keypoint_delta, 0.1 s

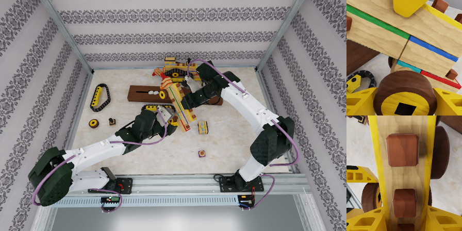R 49 641 419, -60 79 8, 67 45 60, 31. L -17 685 364, 68 45 58, 64 2 -76, 51. Camera 848, -1 87 49, 100 1 0

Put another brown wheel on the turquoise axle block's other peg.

R500500500521514519479486481 L506505503473498534524502471
